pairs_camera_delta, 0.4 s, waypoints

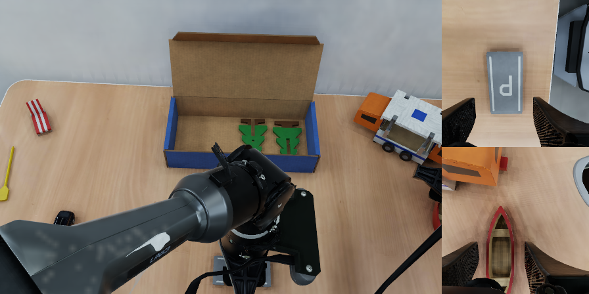R 389 88 694, 15 27 95, 88 39 -26, 47. L 31 163 596, -2 57 82, -3 82 -57, 57. Camera 655, 0 -56 -83

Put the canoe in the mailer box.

R: position x=-1 y=+3 z=+9 rotation rx=+0.2 ry=+0.0 rz=-0.9 grip=-1 | L: position x=+2 y=-5 z=-6 rotation rx=+0.2 ry=+0.7 rz=-0.3 grip=+1
